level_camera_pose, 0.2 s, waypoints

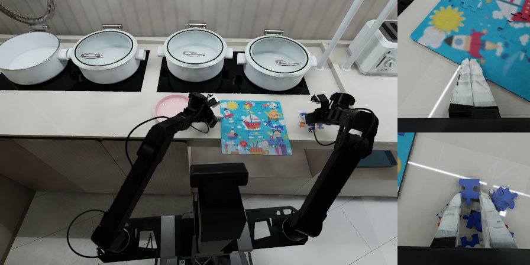R 507 785 605, -16 75 64, 97 1 23, 26. L 109 794 610, 76 50 40, 46 1 -89, 0. Camera 809, 0 84 55, 100 0 0
R627696401484575564597501523026 L527699403576550540546501411000

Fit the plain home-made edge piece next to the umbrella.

R627695402485574566597500523019 L527699403576551540547500412000
